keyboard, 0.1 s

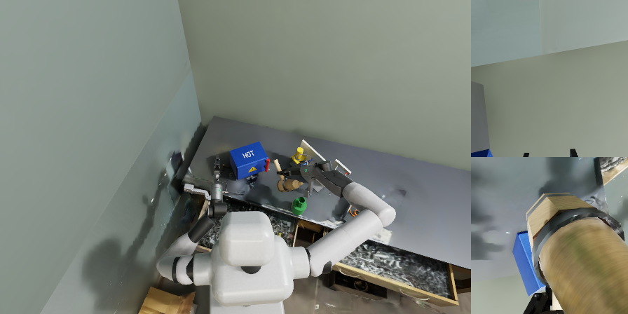R 223 1171 686, -71 61 35, -66 -43 -61, 21. L -115 1040 680, -2 -8 100, 16 -98 -8, 57. Camera 1340, -2 83 56, 100 2 0

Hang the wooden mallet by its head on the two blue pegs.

R> d9 r1 s4 k3 e4 j3 x21
